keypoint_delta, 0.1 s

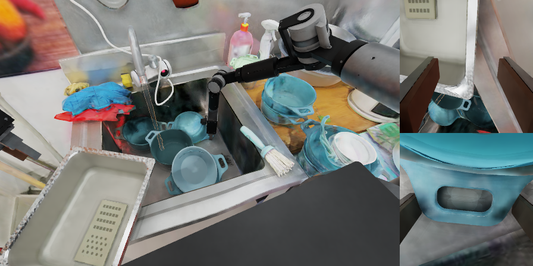R 64 760 590, 1 100 1, 10 -1 100, 66. L -387 372 223, 34 94 -8, -92 35 16, 41. Base. Head -22 53. Camera 772, 1 79 61, 100 -1 0

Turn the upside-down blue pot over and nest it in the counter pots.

R500500498498500491500500507 L500500500505498499496502500 B500500500 E501500
